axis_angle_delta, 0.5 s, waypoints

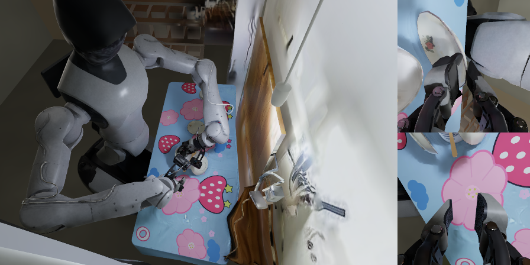R 373 -102 205, -7 57 -82, 98 -10 -16, 28. L 271 59 131, -65 -45 -61, -52 -32 79, 5. Camera 639 -389 1117, -28 50 -82, 87 50 1

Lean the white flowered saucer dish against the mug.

right position: 0.0 0.0 0.0; gripper: 2.8
left position: -1.1 -0.3 -2.1; rotation: -0.18 -0.84 0.52 0.8; gripper: 0.0
